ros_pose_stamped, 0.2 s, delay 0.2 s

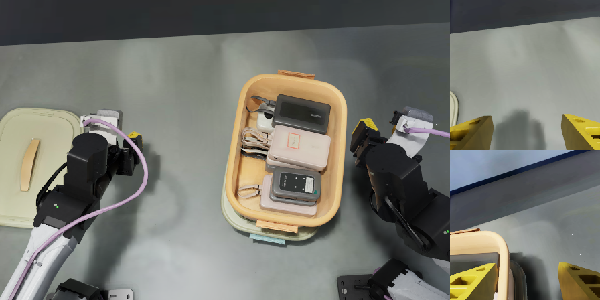R 271 -274 355, 89 -17 -43, -26 -95 -16, 48. L 332 226 234, 79 -19 -58, -19 -98 6, 51. Camera -13 27 1118, 32 -2 -95, -6 -100 0
right_pose: {position: {x: 0.2712, y: -0.2740, z: 0.3550}, orientation: {x: 0.832, y: -0.153, z: 0.534, w: 0.005}}
right_gripper: {position: 0.0481}
left_pose: {position: {x: 0.3321, y: 0.2259, z: 0.2340}, orientation: {x: 0.885, y: -0.071, z: 0.455, w: 0.070}}
left_gripper: {position: 0.0512}

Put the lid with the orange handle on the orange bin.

right_pose: {position: {x: 0.2582, y: -0.2851, z: 0.3287}, orientation: {x: 0.865, y: -0.121, z: 0.485, w: 0.023}}
right_gripper: {position: 0.0495}
left_pose: {position: {x: 0.3449, y: 0.2712, z: 0.2285}, orientation: {x: 0.851, y: -0.076, z: 0.515, w: 0.068}}
left_gripper: {position: 0.0539}
